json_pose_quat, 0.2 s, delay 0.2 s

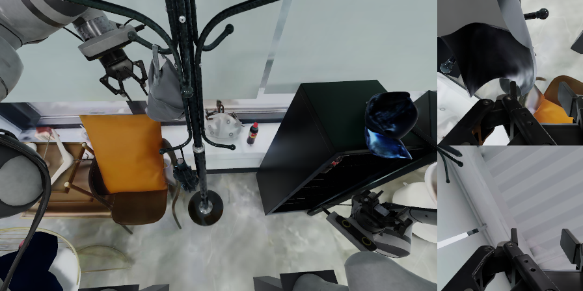R 232 -473 1150, 10 31 94, -85 -47 25, 53. L 608 222 1180, -38 -35 -86, -53 84 -11, 50. Camera 129 -6 1617, 53 -6 -84, -6 -100 3
{"right": {"position": [0.232, -0.473, 1.150], "rotation": [0.488, -0.035, 0.164, 0.857], "gripper": 0.053}, "left": {"position": [0.608, 0.222, 1.180], "rotation": [0.238, 0.253, -0.929, 0.126], "gripper": 0.050}}

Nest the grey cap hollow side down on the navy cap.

{"right": {"position": [0.227, -0.467, 1.152], "rotation": [0.499, -0.047, 0.178, 0.847], "gripper": 0.052}, "left": {"rotation": [0.237, 0.253, -0.929, 0.126]}}
